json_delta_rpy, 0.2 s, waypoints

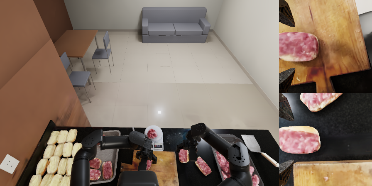R 425 -345 59, 0 0 -100, 8 100 0, 85. L 352 -47 71, 1 0 -100, 26 97 0, 90. Camera -43 -23 1188, 70 3 -71, 3 -100 -1

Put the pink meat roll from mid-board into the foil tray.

{"right": {"position": {"x": 0.0, "y": 0.2, "z": 0.0}, "rotation": {"roll": 0.0, "pitch": 0.0, "yaw": -0.1}}, "left": {"position": {"x": -2.6, "y": 0.2, "z": -12.1}, "rotation": {"roll": -0.2, "pitch": 0.6, "yaw": -0.1}, "grip": 0.91}}
